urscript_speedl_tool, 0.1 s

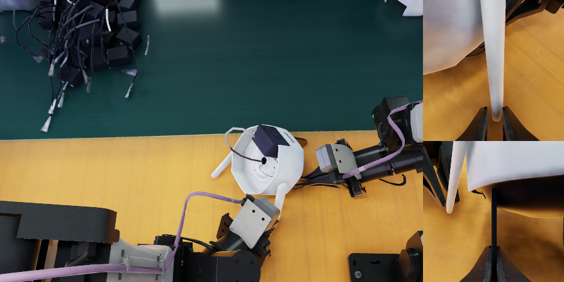R 113 650 173, -89 44 -13, -15 -1 99, 3. L 36 665 100, 66 55 52, 71 -20 -68, 12. Camera 690, -10 92 38, 99 11 0

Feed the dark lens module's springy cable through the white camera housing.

speedl(in_tool([0.000, 0.000, 0.000, 0.00, 0.00, 0.00]), a=5) # right
rq_move(255) # right
speedl(in_tool([0.000, 0.000, 0.000, 0.00, 0.00, 0.00]), a=5) # left
rq_move(251) # left
